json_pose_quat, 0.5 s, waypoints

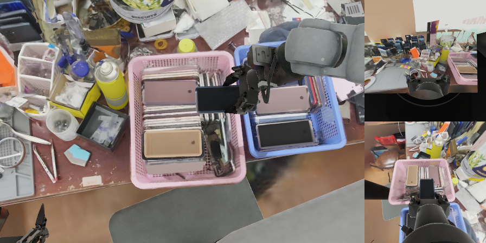R 379 -186 168, 13 39 -91, 95 -33 0, 67. L 293 322 231, 78 -24 -57, -29 -96 0, 89. Camera 126 25 1090, 25 -10 -96, -36 -93 0
{"right": {"position": [0.379, -0.186, 0.168], "rotation": [0.122, -0.796, -0.568, -0.169], "gripper": 0.067}, "left": {"position": [0.293, 0.322, 0.231], "rotation": [0.070, 0.878, -0.129, 0.456], "gripper": 0.089}}

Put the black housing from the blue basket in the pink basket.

{"right": {"position": [0.460, -0.092, 0.157], "rotation": [0.115, -0.805, -0.556, -0.170], "gripper": 0.055}}
